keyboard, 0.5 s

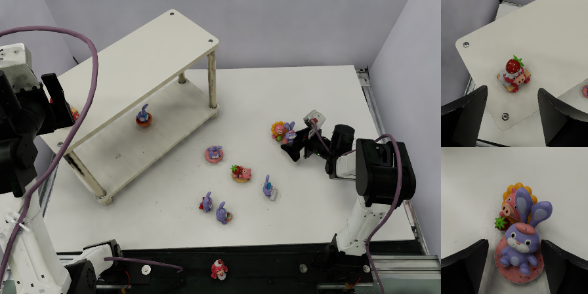R 235 918 574, -68 29 67, 71 2 71, 65. L -352 518 401, -21 43 88, 97 0 23, 64. Camera 952, 0 86 51, 100 0 0

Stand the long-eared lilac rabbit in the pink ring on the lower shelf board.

R> x40
